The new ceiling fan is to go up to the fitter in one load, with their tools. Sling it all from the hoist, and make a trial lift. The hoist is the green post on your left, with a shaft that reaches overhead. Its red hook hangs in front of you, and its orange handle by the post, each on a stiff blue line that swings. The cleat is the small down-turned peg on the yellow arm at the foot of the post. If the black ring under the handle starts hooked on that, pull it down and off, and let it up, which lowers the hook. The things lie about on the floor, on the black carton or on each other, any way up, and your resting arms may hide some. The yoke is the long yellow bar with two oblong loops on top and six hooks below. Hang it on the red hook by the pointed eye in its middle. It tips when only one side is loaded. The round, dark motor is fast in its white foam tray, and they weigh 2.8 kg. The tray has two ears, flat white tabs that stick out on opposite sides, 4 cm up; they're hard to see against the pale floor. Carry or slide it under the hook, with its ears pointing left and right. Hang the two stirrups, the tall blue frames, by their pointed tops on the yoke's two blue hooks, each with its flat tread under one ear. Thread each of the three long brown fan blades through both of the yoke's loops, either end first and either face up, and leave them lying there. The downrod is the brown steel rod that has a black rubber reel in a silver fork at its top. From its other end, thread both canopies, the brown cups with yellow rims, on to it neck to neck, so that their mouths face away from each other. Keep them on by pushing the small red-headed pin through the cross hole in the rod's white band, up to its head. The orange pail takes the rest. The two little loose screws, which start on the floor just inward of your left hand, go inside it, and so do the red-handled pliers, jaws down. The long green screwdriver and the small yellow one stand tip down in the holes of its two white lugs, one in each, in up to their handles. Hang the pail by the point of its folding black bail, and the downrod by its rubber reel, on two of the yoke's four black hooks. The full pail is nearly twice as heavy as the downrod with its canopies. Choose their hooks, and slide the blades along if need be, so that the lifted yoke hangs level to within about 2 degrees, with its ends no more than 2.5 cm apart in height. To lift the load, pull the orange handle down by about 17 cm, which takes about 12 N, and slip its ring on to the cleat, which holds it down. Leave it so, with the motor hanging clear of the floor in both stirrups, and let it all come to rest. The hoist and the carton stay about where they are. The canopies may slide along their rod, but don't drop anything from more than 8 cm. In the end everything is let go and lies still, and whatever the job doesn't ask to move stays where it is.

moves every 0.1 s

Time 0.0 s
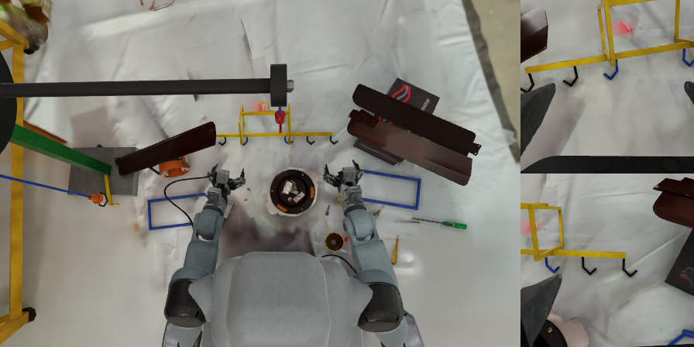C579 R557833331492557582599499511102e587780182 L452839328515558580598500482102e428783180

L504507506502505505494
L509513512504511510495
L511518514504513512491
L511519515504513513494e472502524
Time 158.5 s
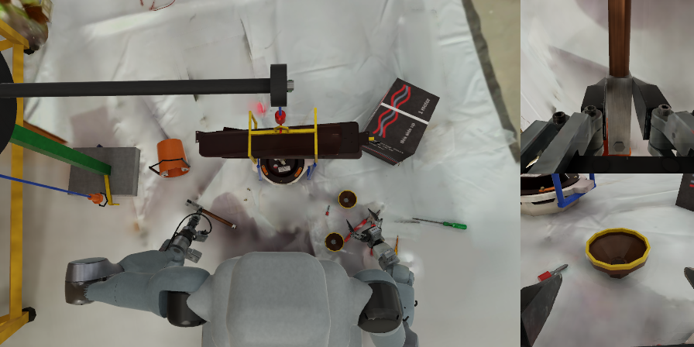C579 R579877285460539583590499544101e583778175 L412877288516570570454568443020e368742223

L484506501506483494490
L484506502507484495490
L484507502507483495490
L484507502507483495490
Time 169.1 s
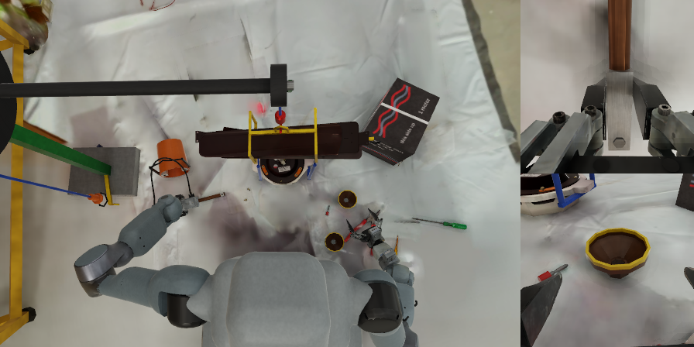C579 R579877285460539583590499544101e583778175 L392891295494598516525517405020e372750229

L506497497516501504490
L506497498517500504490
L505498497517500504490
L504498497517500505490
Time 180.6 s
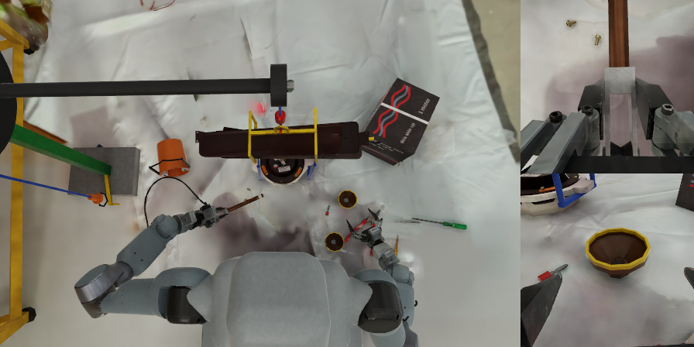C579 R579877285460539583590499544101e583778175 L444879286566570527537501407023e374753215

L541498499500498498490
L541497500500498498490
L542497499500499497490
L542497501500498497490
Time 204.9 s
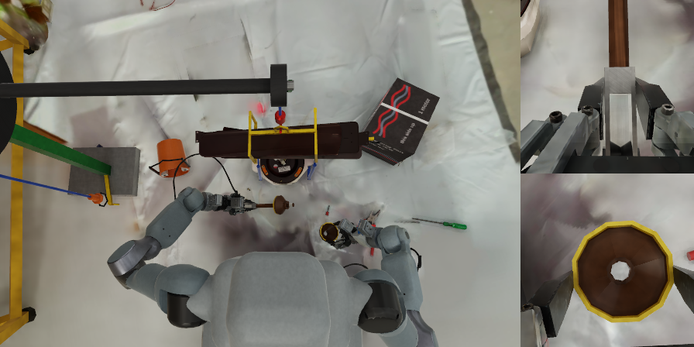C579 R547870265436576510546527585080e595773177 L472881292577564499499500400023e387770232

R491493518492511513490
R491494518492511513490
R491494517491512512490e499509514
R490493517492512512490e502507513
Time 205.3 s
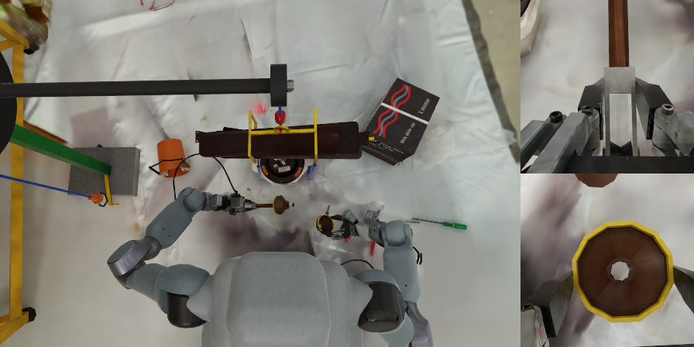C579 R543866273424564514552546572080e592778182 L472881292577564499499500400023e387770232

R490494515492510512490
R489494515491510513490
R488493517491511513490
R490494517492511513490e498506510
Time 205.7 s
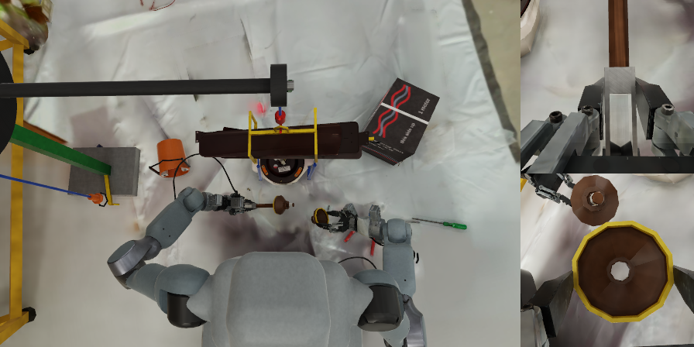C579 R539863280416550520551563558080e589781187 L472881292577564499499500400023e387770232

R489493517492511513490e500504510
R490496514491510512490
R488494514491511513490
R488493516491511514490
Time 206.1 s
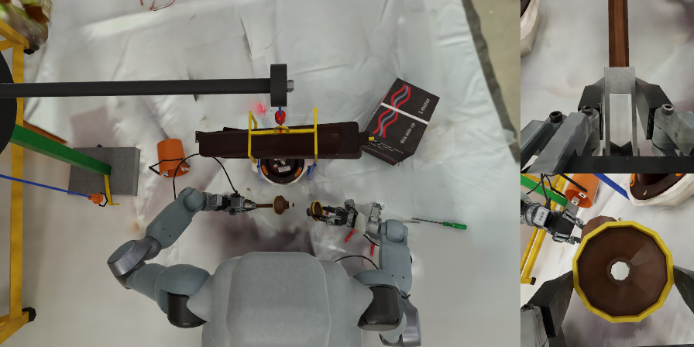C579 R535860285412538528547577544080e587784190 L472881292577564499499500400023e387770232

R489493516492511513490e496504506
R490493517492511512490e500502505
R493499505495505506490
R491500504497503505490
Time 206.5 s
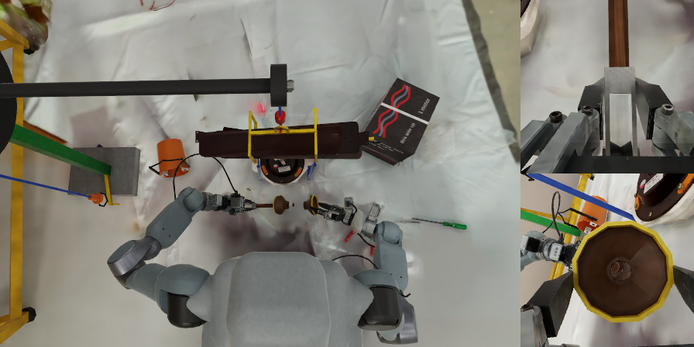C579 R532858291411526538538588530080e585785191 L472881292577564499499500400023e387770232

R489499506496504505490
R489499506497504505490e503500503
R491500503499502503490e509497503
R492504498
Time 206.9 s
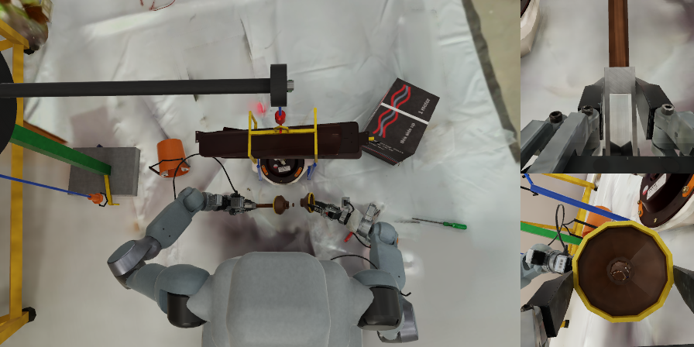C579 R529858294412522541535590526080e586785192 L472881292577564499499500400023e387770232

R491502499
R492502500
R491502500e505499502
R492502500e507498503
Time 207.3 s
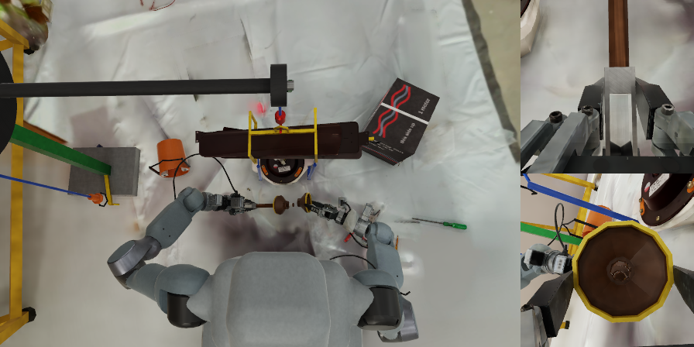C579 R526859294412522541534591525080e586786192 L472881292577564499499500400023e387770232

R496501498
R498500499
hold
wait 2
R499502496499499500490
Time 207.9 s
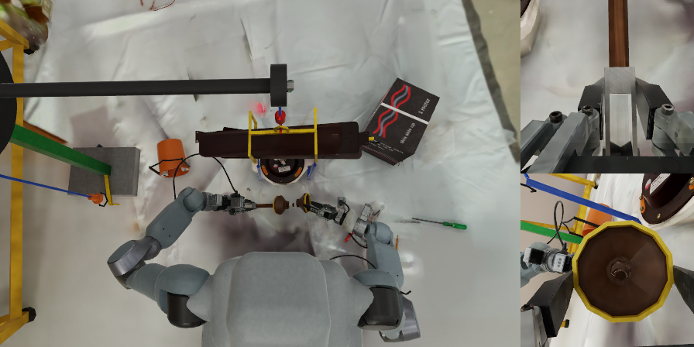C579 R525859293411522540534590525080e587785193 L472881292577564499499500400023e387770232

R499503493499498499490
R495504495
R491504497
R489503498
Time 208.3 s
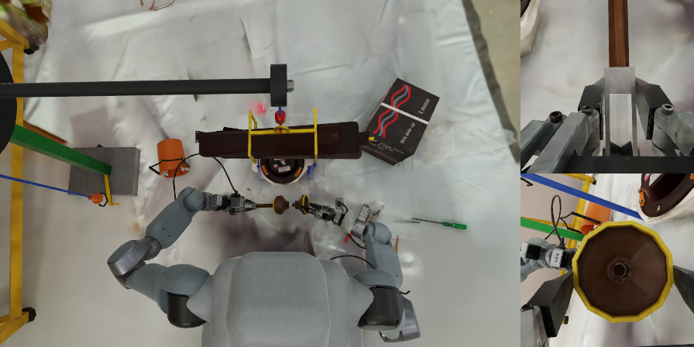C579 R523860292411523539535590525080e587785193 L472881292577564499499500400023e387770232

R491503499e503500504
R491503500e505500504
R491503499
R489503499
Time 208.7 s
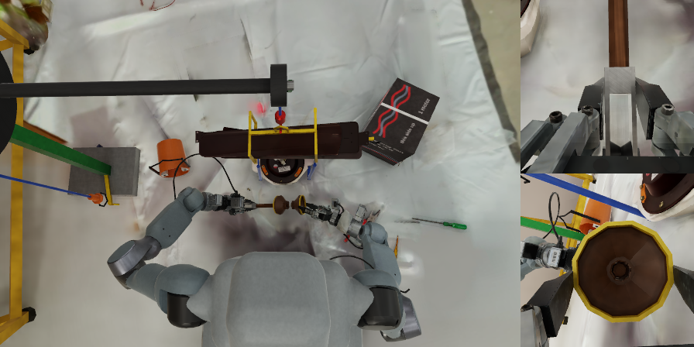C579 R520862292411523539535590525080e587785194 L472881292577564499499500400023e387770232

R486504499
R481507499
R478508499
R478507499
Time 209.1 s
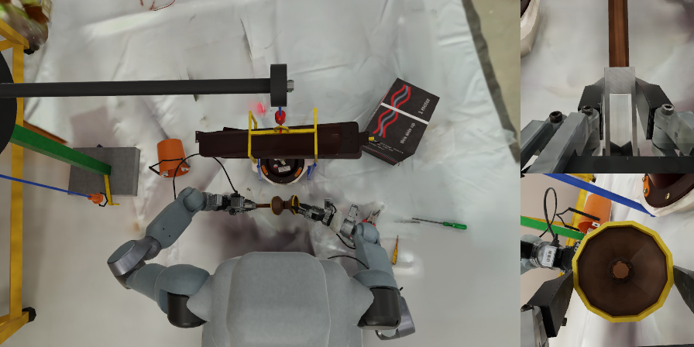C579 R513864292411523539535590525080e583787194 L472881292577564499499500400023e387770232

R478507499e495504506
R480507499e497503507
R482506498
R485505499
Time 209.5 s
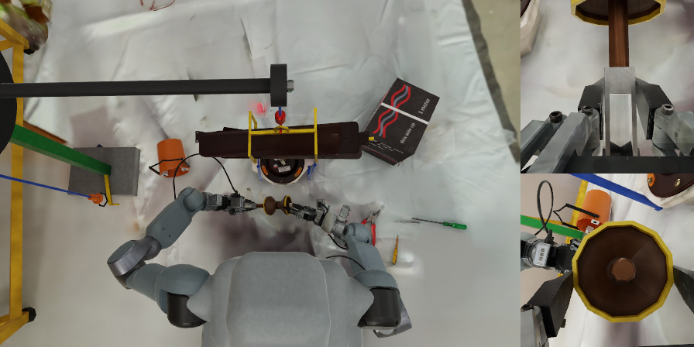C579 R505867292411523539535590525080e581788196 L472881292577564499499500400023e387770232

R491503500
R494502499
R493503500
R491503499e503501506
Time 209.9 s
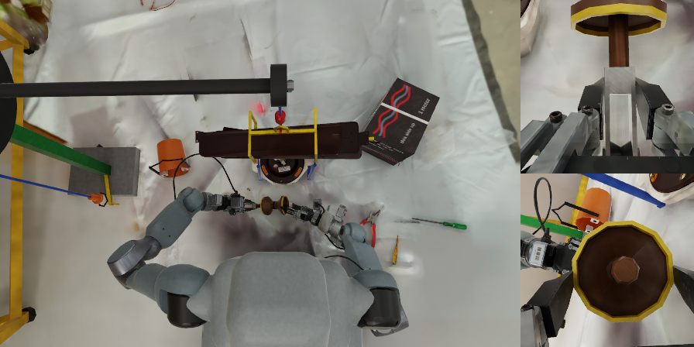C579 R502868292411523539535590525080e580789197 L472881292577564499499500400023e387770232

R492502499e504500506
R493503498
R492502499
R494501500
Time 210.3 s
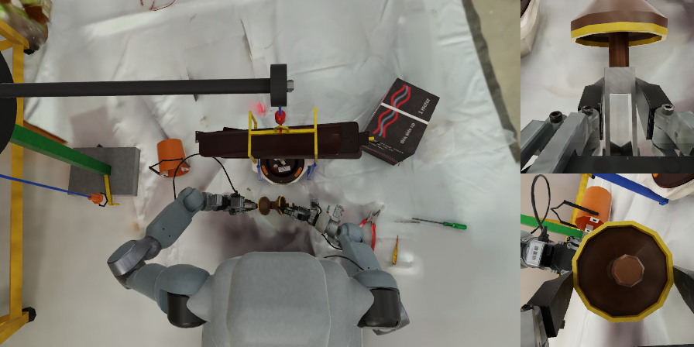C579 R500869292411523539535590525080e580789198 L472881292577564499499500400023e387770232

R497501500
hold
hold
hold
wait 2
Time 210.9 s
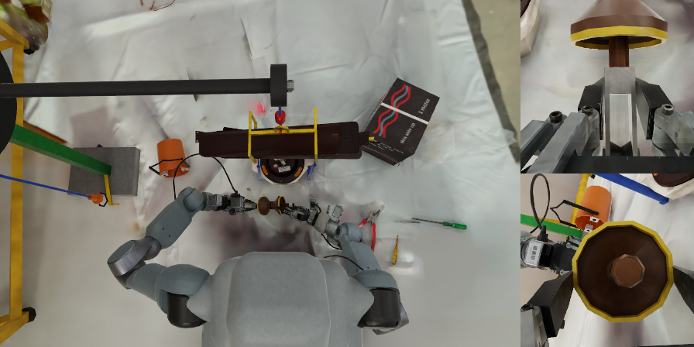C579 R499869292411523539535590525080e580790198 L472881292577564499499500400023e387770232

R500500500500500501523
R500500500500500501523
R500500500500500500520
R500499500500500500507
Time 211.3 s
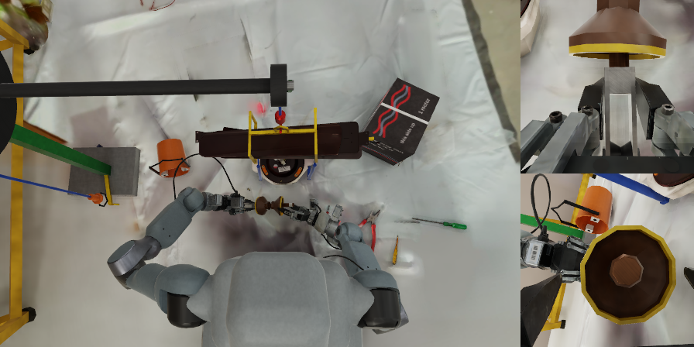C579 R499869292411523539534591525101e580790198 L472881292577564499499500400023e387770232

hold
hold
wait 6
R514497496
R528492494
